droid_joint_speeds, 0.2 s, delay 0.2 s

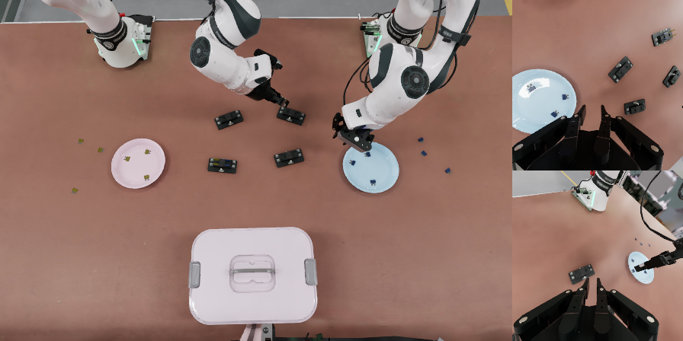R joints 31 24 31 -119 51 163 -127, 310 87 152, -12 60 -79, 70 61 36, 19. L joints -27 7 -1 -140 -24 146 22, 418 273 109, -8 -23 -97, -48 -84 25, 35. Camera 869 28 1034, -35 -3 -94, -1 100 -2

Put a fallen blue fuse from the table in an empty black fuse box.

[0.00, 0.00, -0.01, 0.00, -0.02, -0.01, 0.02, 0.79, 0.08, -0.08, 0.07, -0.14, 0.10, 0.03, -0.17, 0.61]
